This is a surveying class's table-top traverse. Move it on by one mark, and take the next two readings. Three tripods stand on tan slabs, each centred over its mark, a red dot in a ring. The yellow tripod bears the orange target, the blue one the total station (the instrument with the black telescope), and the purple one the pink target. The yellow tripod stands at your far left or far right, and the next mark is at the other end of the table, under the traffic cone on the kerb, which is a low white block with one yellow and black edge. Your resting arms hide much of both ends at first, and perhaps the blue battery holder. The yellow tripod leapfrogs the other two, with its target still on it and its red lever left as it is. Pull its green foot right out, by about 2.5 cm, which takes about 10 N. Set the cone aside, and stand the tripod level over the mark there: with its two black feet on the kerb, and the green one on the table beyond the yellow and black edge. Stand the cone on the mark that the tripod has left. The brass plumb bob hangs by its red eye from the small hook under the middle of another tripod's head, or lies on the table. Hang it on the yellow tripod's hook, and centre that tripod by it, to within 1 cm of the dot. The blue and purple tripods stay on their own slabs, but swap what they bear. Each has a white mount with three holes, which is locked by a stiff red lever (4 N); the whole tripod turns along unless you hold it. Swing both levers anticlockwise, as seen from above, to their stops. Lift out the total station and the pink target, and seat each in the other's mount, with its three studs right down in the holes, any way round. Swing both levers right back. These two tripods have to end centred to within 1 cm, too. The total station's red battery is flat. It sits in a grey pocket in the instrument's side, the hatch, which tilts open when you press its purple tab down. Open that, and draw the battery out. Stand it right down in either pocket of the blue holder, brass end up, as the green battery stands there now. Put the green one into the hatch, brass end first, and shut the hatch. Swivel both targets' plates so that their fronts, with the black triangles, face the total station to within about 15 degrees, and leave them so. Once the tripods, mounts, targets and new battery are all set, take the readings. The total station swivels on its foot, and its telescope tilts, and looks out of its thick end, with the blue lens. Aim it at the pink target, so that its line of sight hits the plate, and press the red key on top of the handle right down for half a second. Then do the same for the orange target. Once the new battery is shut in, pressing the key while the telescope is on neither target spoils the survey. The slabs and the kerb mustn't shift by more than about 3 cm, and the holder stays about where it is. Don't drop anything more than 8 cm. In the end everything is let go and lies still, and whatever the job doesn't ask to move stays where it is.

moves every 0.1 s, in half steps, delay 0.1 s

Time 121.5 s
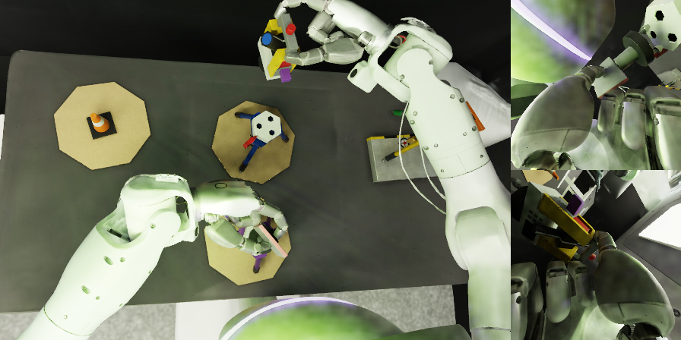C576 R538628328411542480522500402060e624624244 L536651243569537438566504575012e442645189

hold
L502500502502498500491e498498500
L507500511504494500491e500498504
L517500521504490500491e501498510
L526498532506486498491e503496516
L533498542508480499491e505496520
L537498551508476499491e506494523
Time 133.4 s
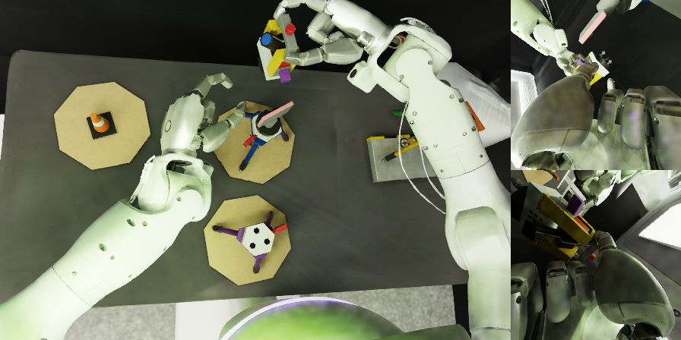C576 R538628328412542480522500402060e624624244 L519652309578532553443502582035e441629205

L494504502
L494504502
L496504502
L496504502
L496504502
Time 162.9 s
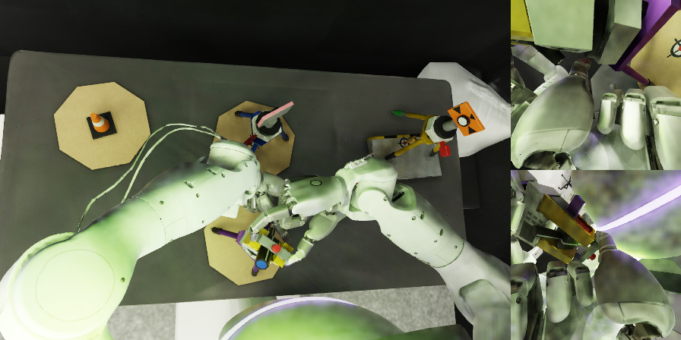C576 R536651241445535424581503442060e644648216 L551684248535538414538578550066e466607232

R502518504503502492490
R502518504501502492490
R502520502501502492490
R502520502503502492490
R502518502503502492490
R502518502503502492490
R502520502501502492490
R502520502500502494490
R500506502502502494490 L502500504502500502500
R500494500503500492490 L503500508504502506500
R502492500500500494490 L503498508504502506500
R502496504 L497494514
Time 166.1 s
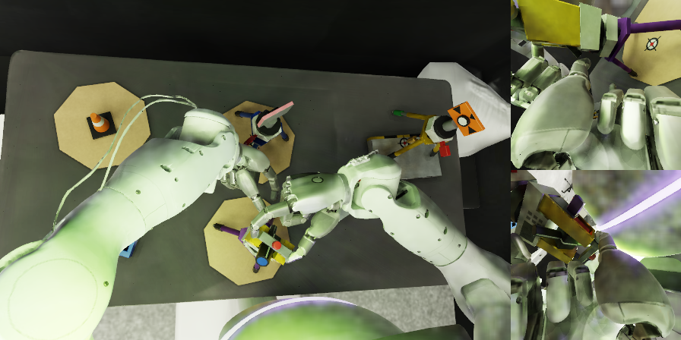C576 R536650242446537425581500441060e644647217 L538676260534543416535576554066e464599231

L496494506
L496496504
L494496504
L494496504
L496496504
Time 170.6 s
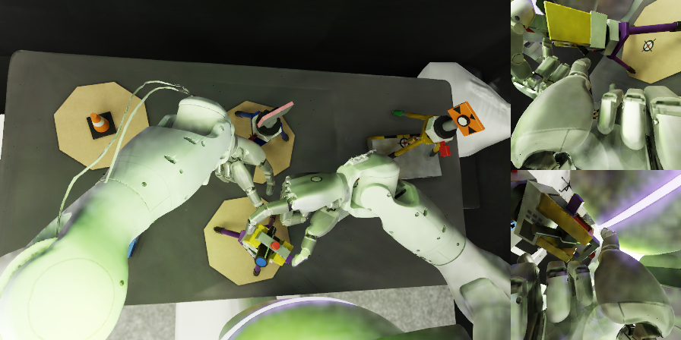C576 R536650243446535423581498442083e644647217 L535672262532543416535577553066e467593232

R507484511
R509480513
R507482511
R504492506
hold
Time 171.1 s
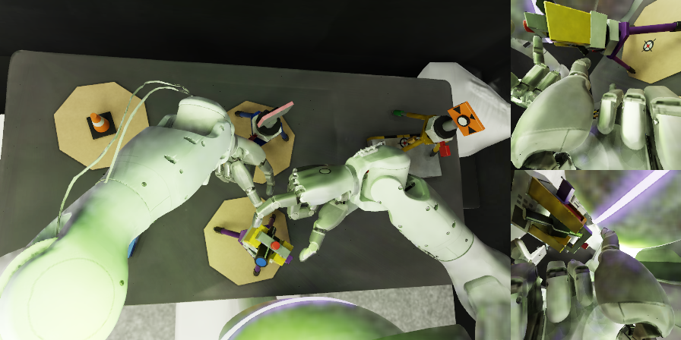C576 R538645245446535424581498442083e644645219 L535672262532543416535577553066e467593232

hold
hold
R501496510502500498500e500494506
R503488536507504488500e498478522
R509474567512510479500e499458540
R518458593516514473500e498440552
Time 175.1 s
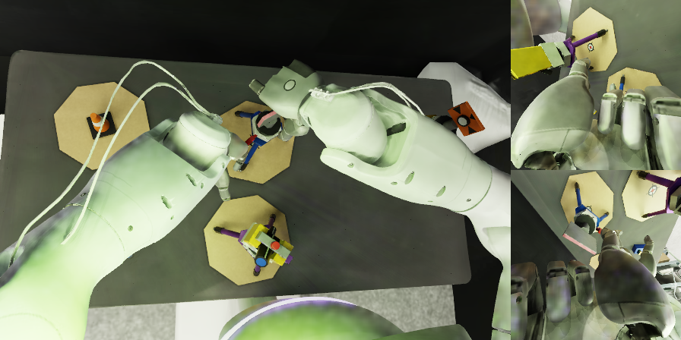C576 R539652305517597515543507410083e624605247 L517674274498591459531540586066e461577224

L485440541568528509500e475452454
L502434530560528502500e479458454
L513434517552526498500e483466459
L520440505542522497500e484472465
L518454499528516496500e488482473
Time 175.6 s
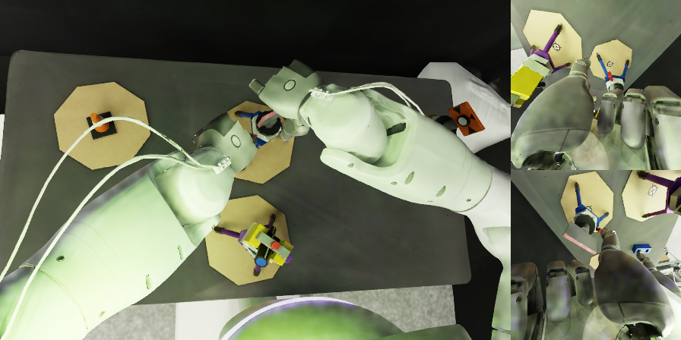C576 R539652305517597515543507410083e624605247 L516658282491598517553490584066e455566213

L512474499516510497500e493490483
L504490500506504498500e498496494
hold
hold
hold
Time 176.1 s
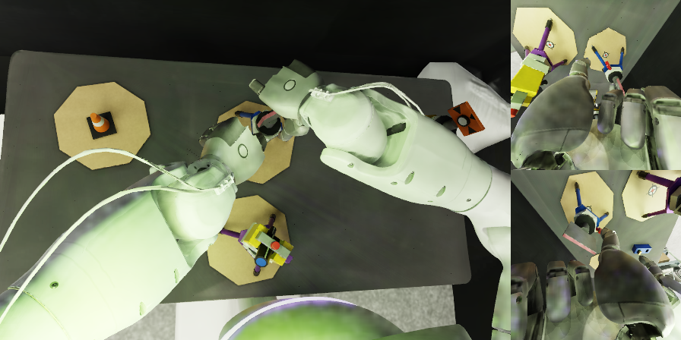C576 R539652305517597515543507410083e624605247 L518653282494596528558481579066e454564210

hold
L500512498502502506500e502506506
L504540496503510520500e506522526
L510566499505520536500e513542545
L516574503513524543500e516558555
L522568508517522539500e516564551
L523550512518518529500e515558541
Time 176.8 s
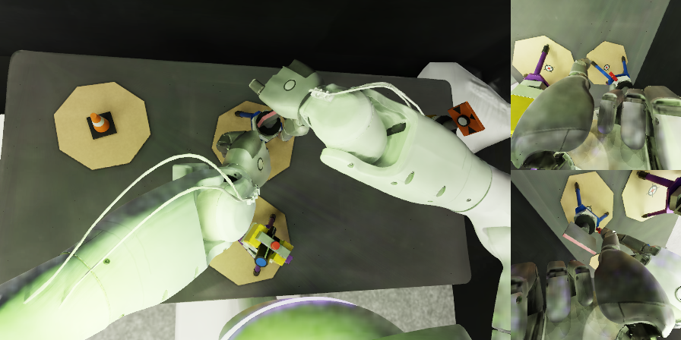C576 R539652305517597515543507410083e624605247 L521667283473588538572493569066e456573218

L518528507513510517500e510538525
L506510502504504506500e503514508
hold
hold
hold
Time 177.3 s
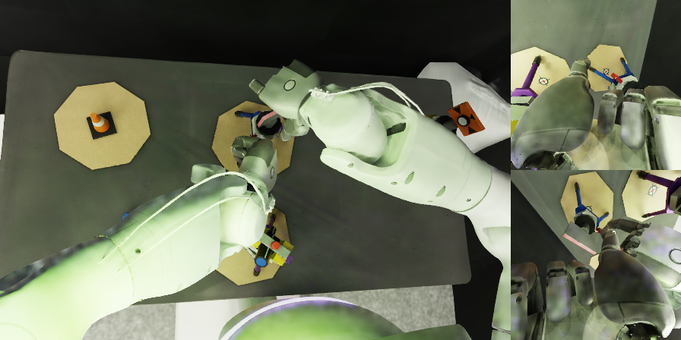C576 R539652305517597515543507410083e624605247 L523672284466582546577496563066e458580224

hold
R500500500500500500460 L502508500
R500500500500500500460 L502516502502500500500
R500512502500498500480 L500518502
R502524502e502488500 L500516502
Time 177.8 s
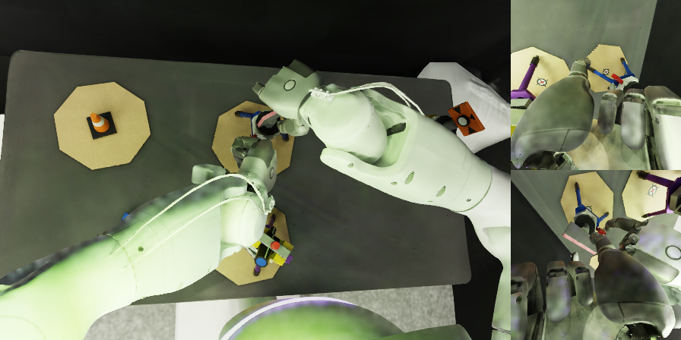C576 R539652305517597515543507410042e624605247 L523674285466582547577496563066e459581224

R502520500e502484500 L502512500
R506516502 L502506500
R504524502
R504522502502500500500
R500510500502500500486
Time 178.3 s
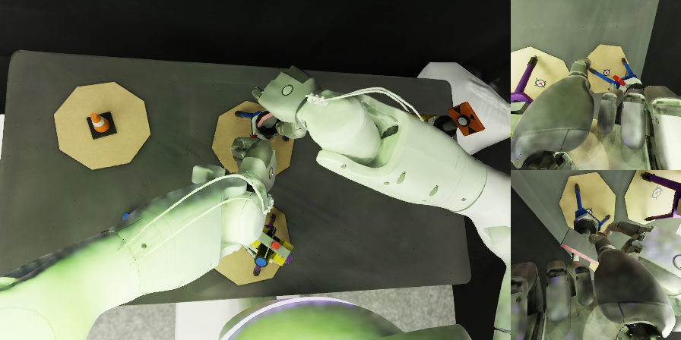C576 R540658305517597516544507410039e624605247 L524676285466582547577496563066e460582225

R496502500500500500486
R496500498500500500477e496488502
R498500498500500500482e498488500
hold
hold
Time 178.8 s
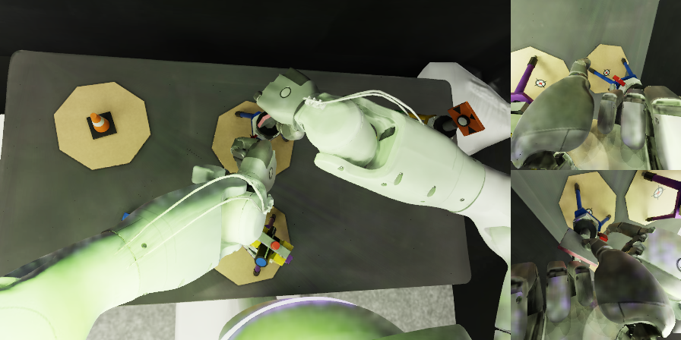C576 R539659305517597516544507410011e624604247 L524676285466582547577496563066e460582225

hold
R500504500
R502508498
R502508498
R502510496
R502508496
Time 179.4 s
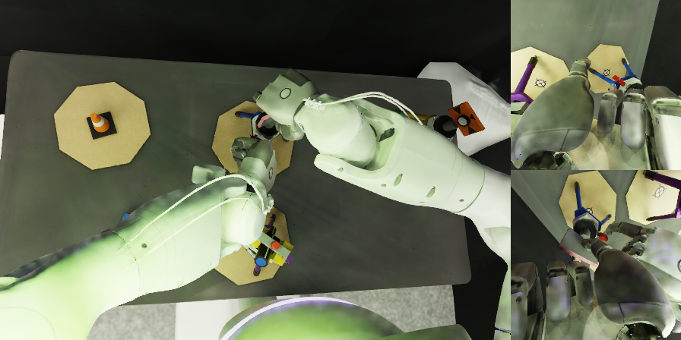C576 R539659305516597517544508410011e624604247 L524676285466582547578496563066e460582225

R502508498 Le494508500
R502508498 L491500507502504500500e490506495
R502508496 L481500517500508500500
R502508496 L487498515500506500500
R502508496 L487498515502510500500
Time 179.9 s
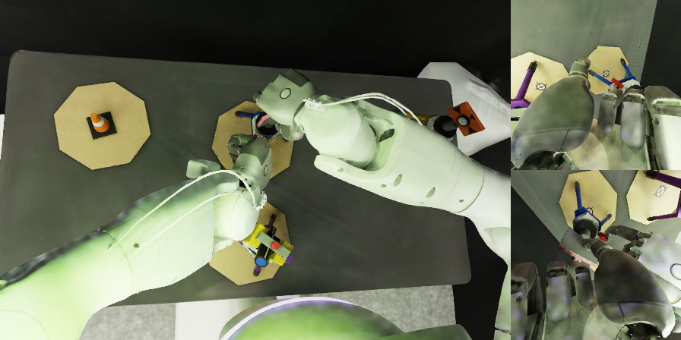C576 R539659305516597517544509410011e624604247 L522676286468582548580496560066e458583224

R502508496e498490500 L483498521502516500500
R502508496e498488500 L485498517500512500500
R504508496 L487498517500510500500
R504508496 L487498519502512500500
R502508494 L487498519502512502500
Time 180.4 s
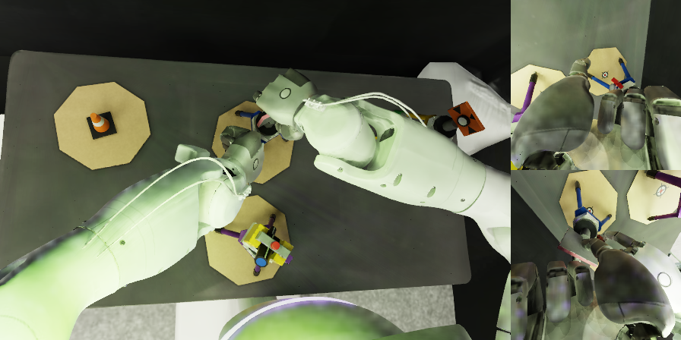C576 R539659305516597518544509410011e624602247 L518676291476582552588495548066e457582223

R502508494 L491498511500506502500
R504508496 L493498512500506500500
R504508496 L493498516502508500500
R502508494 L493498516502508500500
R502508494 L493498514500508500500e510490503
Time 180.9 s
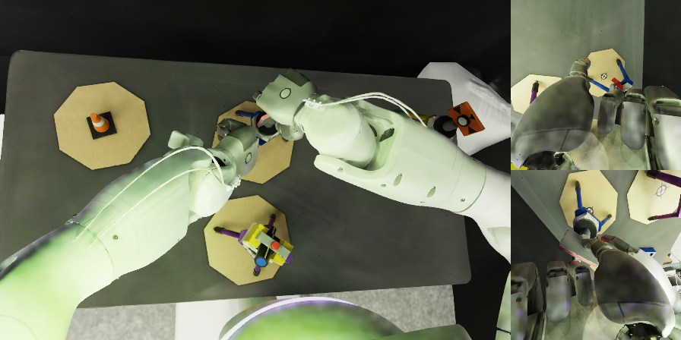C576 R539659305516597518544509410011e624602247 L517676294479582554591496541066e457582223

R504508494 L493498512e512488503
R504508494 L495498512502504500500
R502508496 L495498512
R502508496 L497498510500504500500
R502508494 L497500510
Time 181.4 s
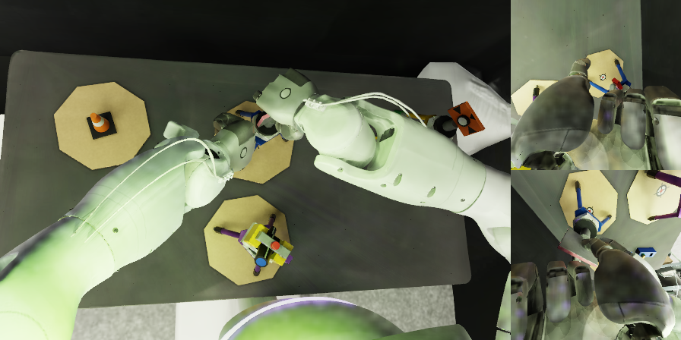C576 R539659305516597518543509410011e624602247 L516676296482582555593496537066e458581224

R504508494 L497500510502502500500e514492505
R504508494 L497500508e514488505
R502508494 L497498508500502500500
R502508494 L497498508500504500500
R502508494 L497498508
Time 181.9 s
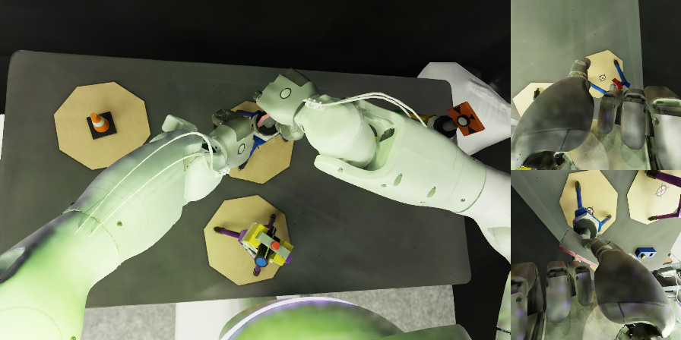C576 R539659305516597518543509410011e624602247 L515676298484582555594496534066e460580225

R502508494 L500500502
R502508494e498492500 L500500496
R502508494e498490500 L500498494e508488501
R502508496 L500500494e510488501
R502508494 L502500494
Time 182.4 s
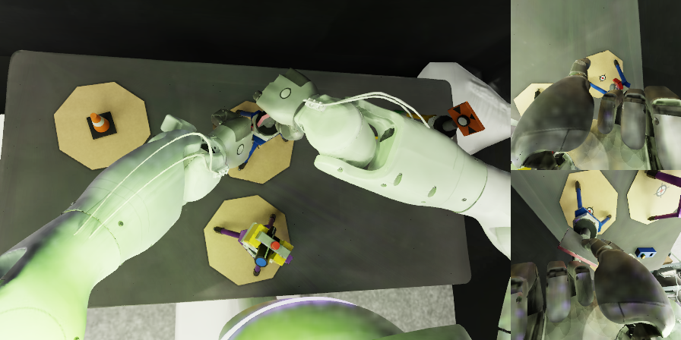C576 R539659305516597518543509410011e624601247 L515676298484582556594496533066e461579225

R502508494
R502508494
R502508494
R502508494
R502508494
R502508494
R502508494
R502508494
R502508494
R502508494
R502508494
R502508494
R502508494
R502508494
R504502498498500500515 L498492496
R504498502500500500515 L498484494498500498500
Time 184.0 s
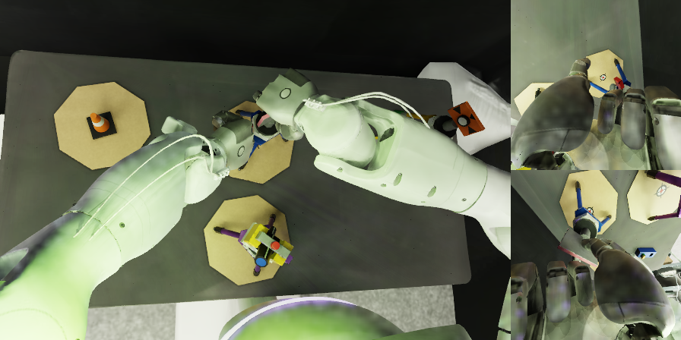C576 R539660305516597518543509410012e624601247 L515676297484582556594496533066e461578224

R504500502500500500522 L498480494
R502498502500500500516 L501480492
R500488500500500500524 L495488490
R498476498500500500518 L489496487
R498478498500500500508 L491498489
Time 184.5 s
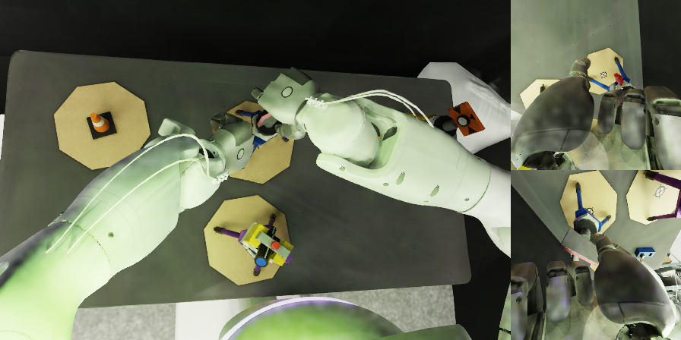C576 R539658305516597517544509410047e624600247 L514672294485582555594495533066e459575222

R500480498500500500518 L491498489
R500478498500500500517 L489498489e500486494
R498478500500500500508 L489498489e502486494
R499484492501498492500 L493498489
R499490486499496486500 L493500491
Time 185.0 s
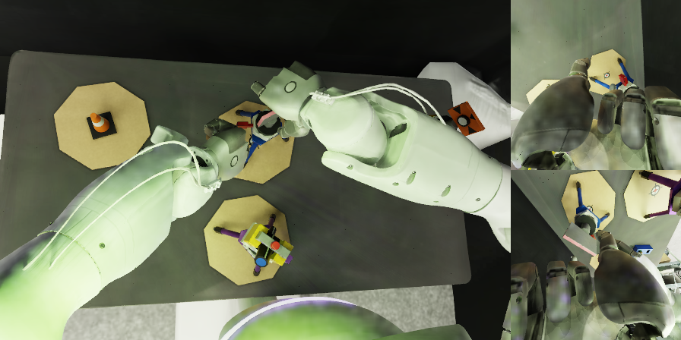C576 R539652305517597517544508411067e624597247 L512672291485582555594495533066e458573220

R499492486499496486500 L493500491502498500500
R499492488501498488500e482466501 L493498491
R499494488501498488500e480460499 L494498496
R499492490501498488500
R499494490499498490500 Le512490503
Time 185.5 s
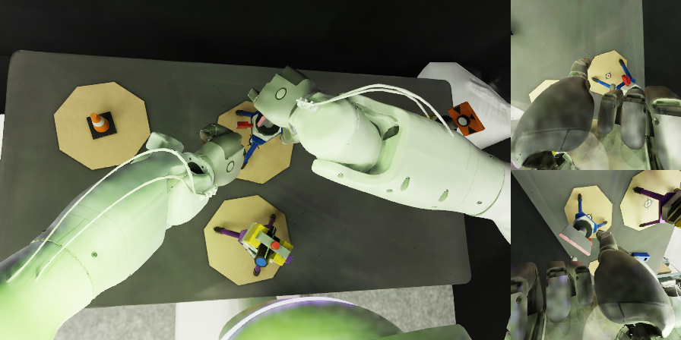C576 R539650301529594518547502412067e620590247 L510671289484582555594495534067e457572218

R499494492499498492500 Le514490503
R499496492499498492500e482466497
R498496494501498492500e482460495
R498494496
R500498496500498496500
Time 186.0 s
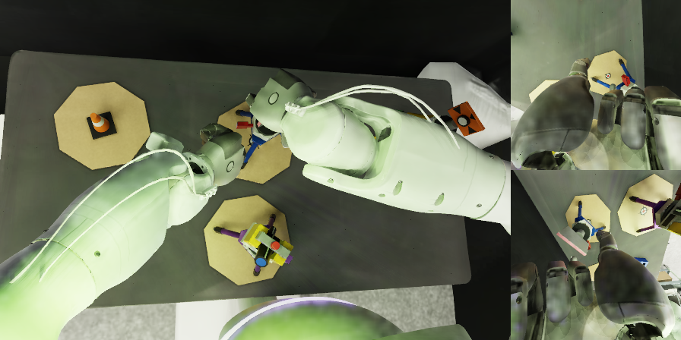C576 R539649299535592518548498413067e615584247 L510671289484582556594495534067e458571219

R500498496498498494500e484472495
R498496494498498494500e480464493
R498494494500498494500
R498496494500498494500 Le512492503
R500498494500500494500 Le512492503
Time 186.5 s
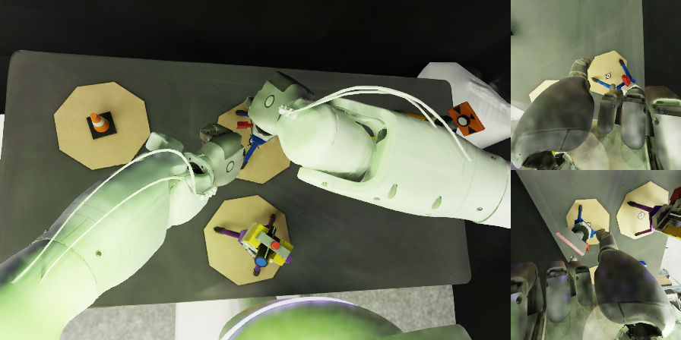C576 R538648297540590518550495413067e612578246 L510671289484582555594495534067e458571219

R500498494500500494500e479468490
R498496494498498494500e475462488
R498494494500498494500
R500498496500498494500
hold
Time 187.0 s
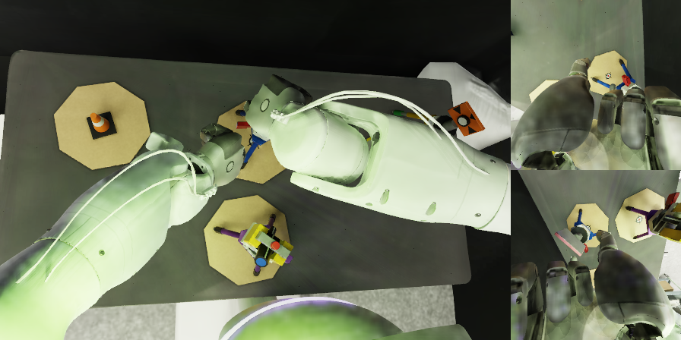C576 R538647296545588518550492414067e608574244 L510671289484582555594495534067e459570219

Re492488495
Re494488496
hold
hold
hold
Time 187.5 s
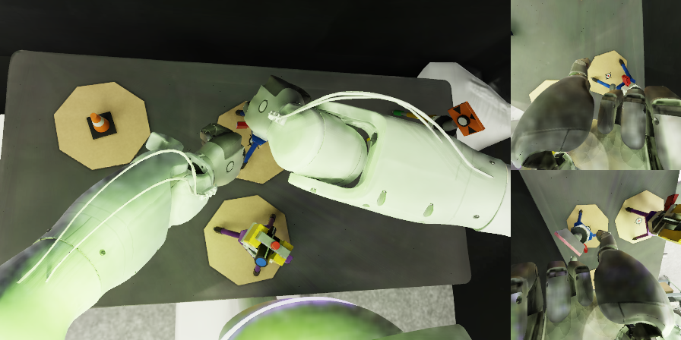C576 R538647296545587519551492414067e607573244 L510671289484582555594495534067e459570219

hold
hold
hold
hold
R502508500
R502516502
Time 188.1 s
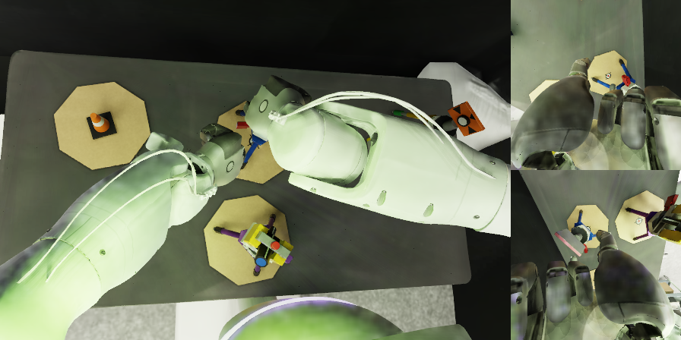C576 R539647296545587518551492414067e607572244 L510671289484582555594495534067e459570219

R504518504
R504518504
R511512493500492500500e507484492
R515504483500482500500e521474485
R511498491502488500500
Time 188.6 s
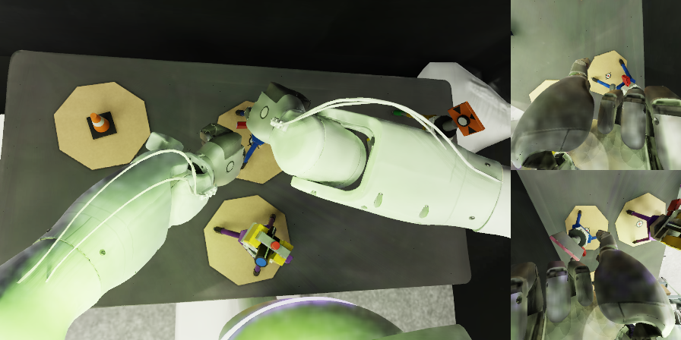C576 R540651294544587521556492418067e609572243 L510671289484582555594495534067e459570219

R515498493500482500500
R523498490500468500500
R517498493500482500500
R518500499500484500500
R524500500500472500500
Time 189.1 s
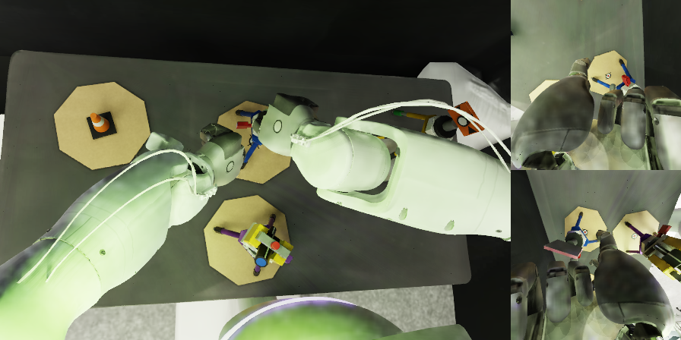C576 R544651293540587529570492429067e615569241 L510671289484582555594495534067e459570219

R520500499500480500500
R520500503500482500500
R524500506500476500500
R522498506500480500500
R518498507500482500500
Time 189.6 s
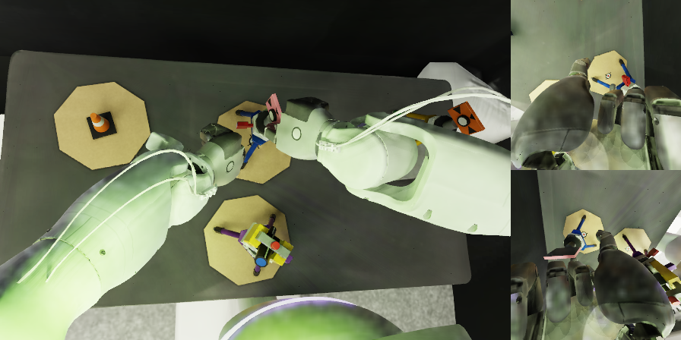C576 R550651293532587537584492446067e622567238 L510671289484582555594495534067e459570219

R515500509500482500500
R515500511500484500500
R513500509500486500500
R511500509500488500500
R509500511500490500500
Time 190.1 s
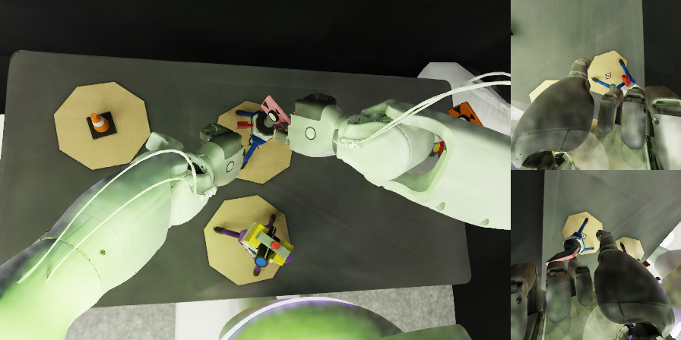C576 R553651295526587541591492460067e626567237 L510671289484582555594495534067e459570219

R509498511500490500500
R507500509500490500500
R508500507500492500500
R508500507500494500500
R506500506500494500500
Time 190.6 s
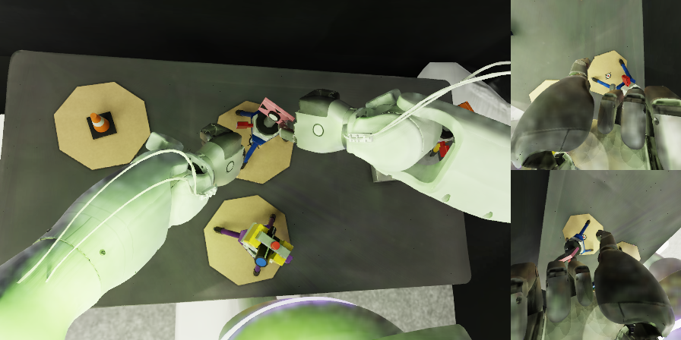C576 R555651297522587543594492468067e627568236 L510671289484582555594495534067e459570219

R504500506
R504500506500496500500
R504500506500494500500
R504500506500494500500
R504500506500494500500
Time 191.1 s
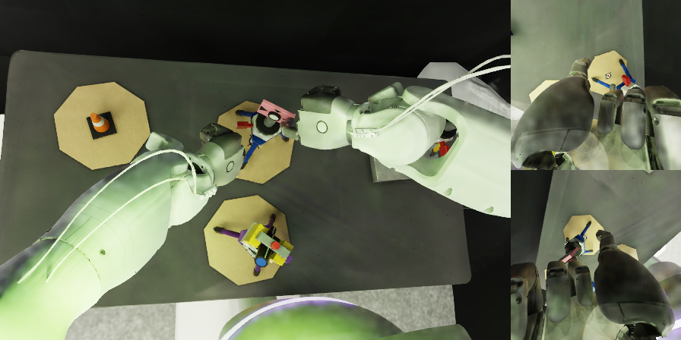C576 R556651299520587544596492474067e627568236 L510671289484582555594495534067e459570219

R506500506500494500500e490488497
R506500506500494500500e488486497
R502500506502494500500
R504500506502494500500
R504500506500494500500
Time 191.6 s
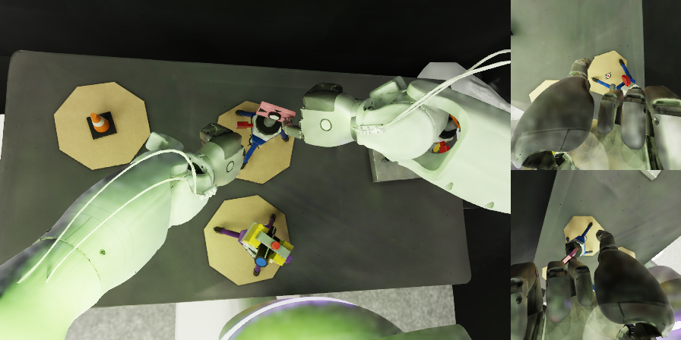C576 R557651300517587546597492479067e626567236 L510671289484582555594495534067e459570219

R502500504
Re492494499
Re492494499
hold
hold
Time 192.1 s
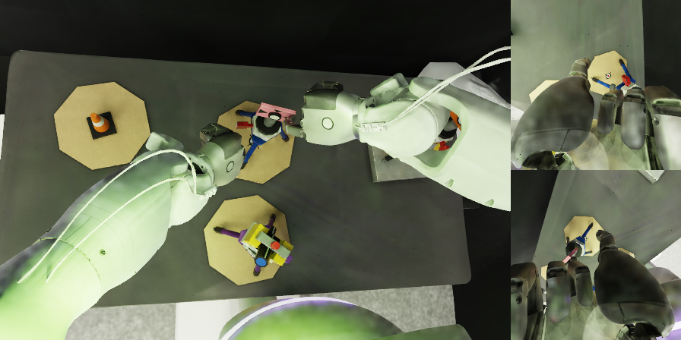C576 R557651301516587546598492481067e625566236 L510671289484582555594495534067e459570219

hold
hold
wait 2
R499494492500504500500
R495486486500508500500
R497478490
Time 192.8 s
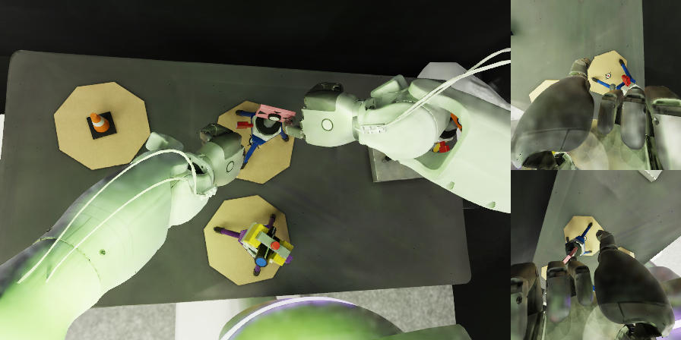C576 R557650300517587546597492479067e625565236 L510671289484582555594495534067e459570219

R498474494
R500484496
Re492488495
Re490490497
hold
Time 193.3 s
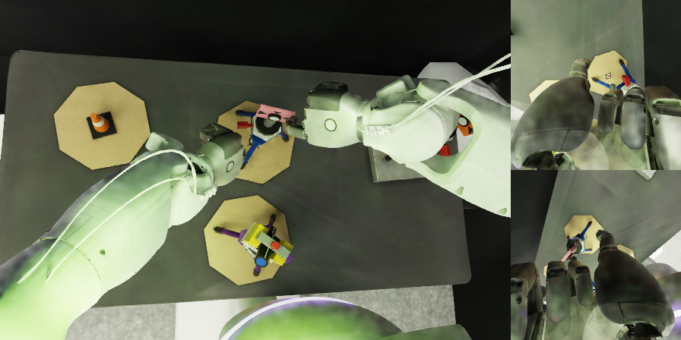C576 R557646299518587545597492477067e625563234 L510671289484582555594495534067e459570219

hold
hold
R500502500498502500500e500500500
R498506494494508504500e500502502
R495510486489514507500e502506502
R495514482483522509500e506510506
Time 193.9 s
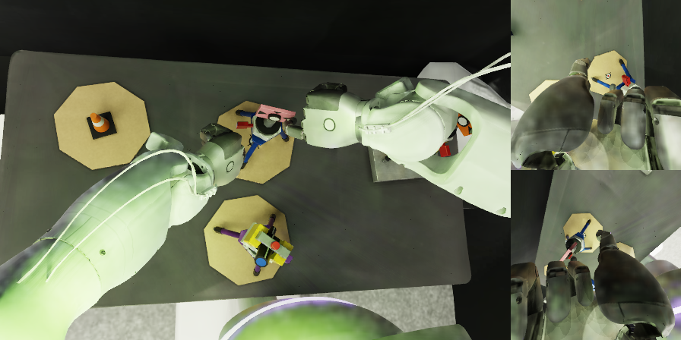C576 R556647298518589542596493474067e625563234 L510671289484582555594495534067e459570219

R492516475475528510500e506514506
R490520467469532512500e505514508
R491520461465534514500e507516509
R489520453461536511500e509518509
R488518447457536509500e509520509
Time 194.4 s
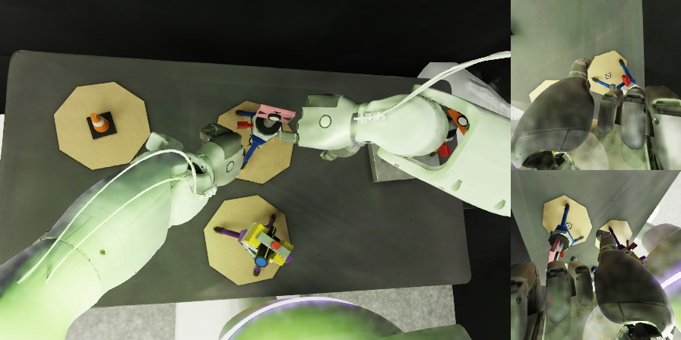C576 R554652289515598510585492449067e627566236 L510671289484582555594495534067e459570219

R484516441453534509500e509520509
R484510437451534509500e509520509
R483504433449532508500e512520507
R481498432447528506500e510522507
R483490435447524506500e510522507
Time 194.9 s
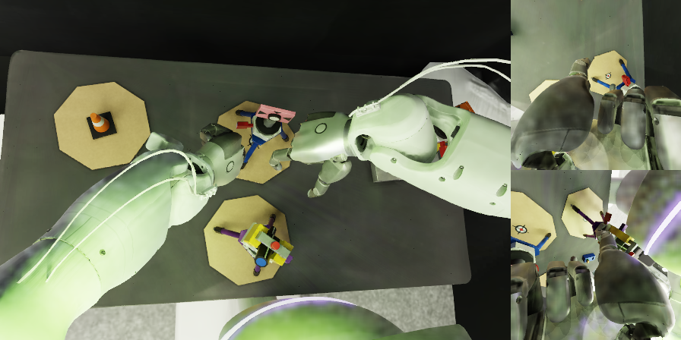C576 R548654269501590457566466432067e630572238 L510671289484582555594495534067e459570219

R482482439449520506500e510520505
R484478443454516505500e508518505
R486476449458514505500e506516504
R487476459462510505500e506514504
R490478469470506504500e504512504
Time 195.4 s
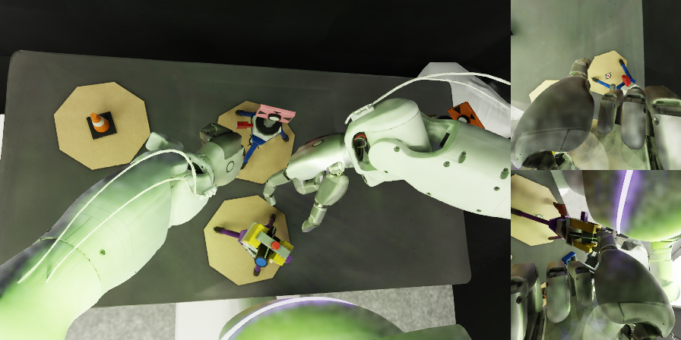C576 R544649255489566426559444442067e632577239 L510671289484582555594495534067e459570219

R494482477478504502500e504508502
R495490488488504501500e502504500
R498496496e502502500
hold
hold
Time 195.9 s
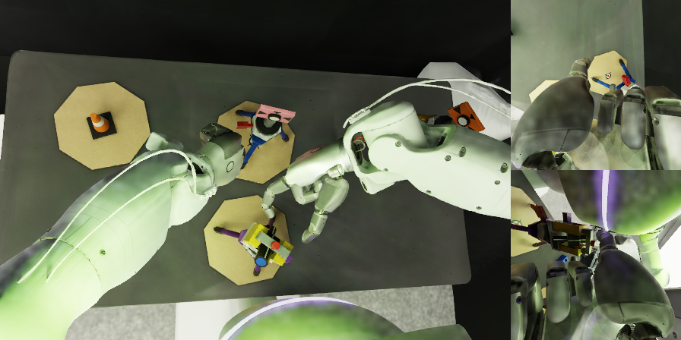C576 R543646251486555418558437448067e632578239 L510671289484582555594495534067e459570219

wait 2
R498508496
R497516490
R499518488
R499518488500498500500
R495510490
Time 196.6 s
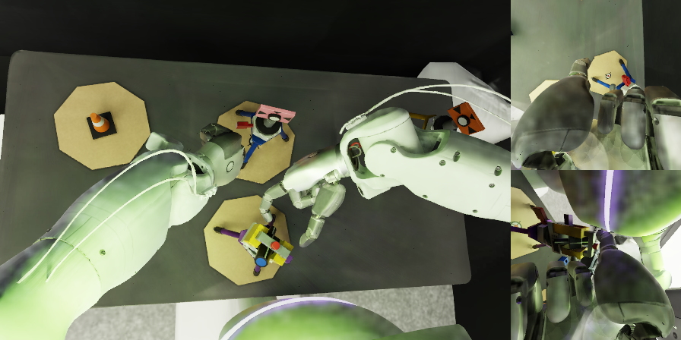C576 R543649249486555418558437448067e632579240 L510671289484582555594495534067e459570219

R493502489
R487500491500494500500
R480500495500488500500
R482500495500488500500
R487500491500490500500
